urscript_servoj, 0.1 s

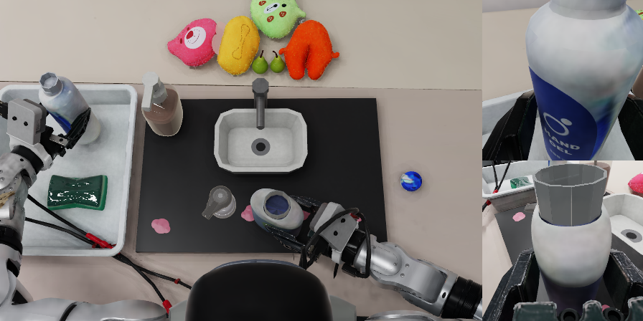R joints 2 -73 43 -43 39 -3 2, 187 -20 81, 44 86 -26, 89 -46 -2, 45. L joints -24 79 -41 25 -80 -11 -32, 355 312 100, 89 -35 -29, -36 -93 1, 54. Camera 3 3 849, 33 4 -94, 2 -100 -4
servoj([0.0298, -1.2670, 0.7476, -0.7510, 0.6883, -0.0610, 0.0326]) # right
rq_move(115) # right
servoj([-0.4225, 1.3772, -0.7148, 0.4283, -1.4032, -0.1905, -0.5607]) # left
rq_move(85) # left

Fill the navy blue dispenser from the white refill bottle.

servoj([0.0213, -1.2586, 0.7410, -0.7621, 0.6817, -0.0657, 0.0251]) # right
rq_move(168) # right
servoj([-0.4923, 1.4991, -0.6715, 0.4114, -1.4486, -0.0970, -0.7892]) # left
rq_move(138) # left
